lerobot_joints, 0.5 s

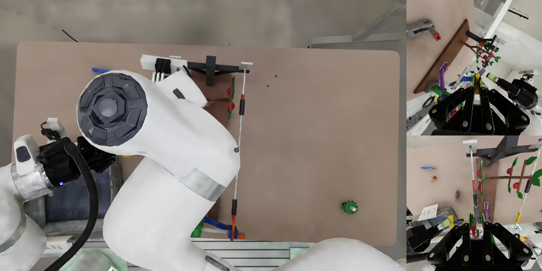R joints 28 28 27 -64 -13 90 58, 483 79 265, 0 -1 -100, -7 -100 1, 31. L joints 0 -22 -2 -153 -94 116 14, 451 187 225, 35 -90 -25, 51 -4 86, 10. Camera 455 -8 852, 2 2 -100, -1 -100 -2
{"right_j1.pos": 27.7, "right_j2.pos": 28.4, "right_j3.pos": 27.0, "right_j4.pos": -64.5, "right_j5.pos": -12.6, "right_j6.pos": 90.0, "right_j7.pos": 58.3, "right_grip.pos": 35, "left_j1.pos": 0.5, "left_j2.pos": -22.3, "left_j3.pos": -2.2, "left_j4.pos": -153.1, "left_j5.pos": -94.1, "left_j6.pos": 116.0, "left_j7.pos": 13.9, "left_grip.pos": 12}

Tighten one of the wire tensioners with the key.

{"right_j1.pos": 26.2, "right_j2.pos": 25.2, "right_j3.pos": 27.1, "right_j4.pos": -67.7, "right_j5.pos": -11.9, "right_j6.pos": 90.3, "right_j7.pos": 56.5, "right_grip.pos": 36, "left_j1.pos": 1.4, "left_j2.pos": -22.8, "left_j3.pos": -1.3, "left_j4.pos": -150.6, "left_j5.pos": -87.6, "left_j6.pos": 113.5, "left_j7.pos": 8.1, "left_grip.pos": 0}
